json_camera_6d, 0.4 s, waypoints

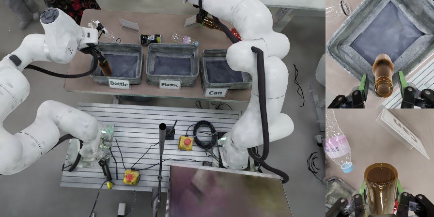R 241 -512 1123, 17 41 89, 47 -83 29, 54. L -322 -263 977, 17 14 97, 73 64 -22, 56. Camera 1004, 1 -33 -94
{"right": {"position": [0.241, -0.512, 1.123], "rotation": [-0.868, -0.366, 0.336, 0.466, -0.834, 0.295], "gripper": 0.054}, "left": {"position": [-0.322, -0.263, 0.977], "rotation": [0.658, -0.753, -0.008, 0.733, 0.643, -0.223], "gripper": 0.056}}

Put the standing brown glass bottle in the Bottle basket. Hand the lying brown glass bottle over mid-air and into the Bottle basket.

{"right": {"position": [0.155, -0.477, 1.074], "rotation": [-0.694, -0.666, 0.274, 0.702, -0.540, 0.465], "gripper": 0.014}, "left": {"position": [-0.247, -0.338, 0.977], "rotation": [0.385, -0.922, -0.042, 0.875, 0.379, -0.302], "gripper": 0.080}}
